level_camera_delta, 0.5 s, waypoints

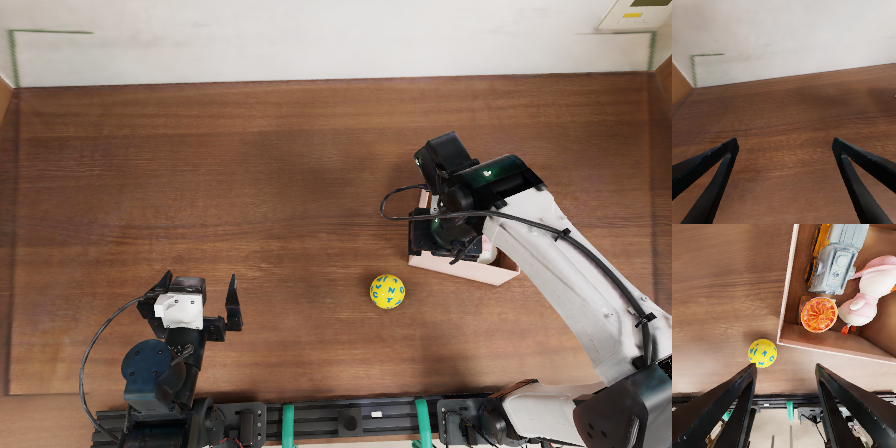R 161 642 208, -6 100 4, 100 6 -8, 62. L -220 636 150, 0 30 95, 99 10 -3, 99. Camera 794, 0 93 36, 100 0 0

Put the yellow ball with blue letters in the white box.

R446540430535454498501
